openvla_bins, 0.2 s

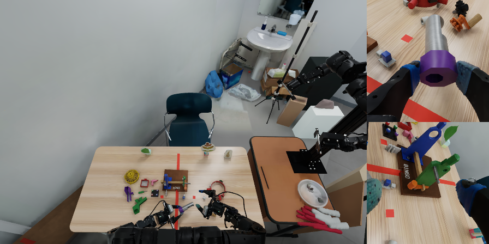R 87 443 1048, -83 -22 51, 22 -97 -6, 75. L -16 542 1106, 88 -13 47, 43 64 -63, 35. Camera 1273, -1 -62 -78

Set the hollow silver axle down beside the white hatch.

143 122 127 100 138 171 208 130 142 143 138 126 135 0
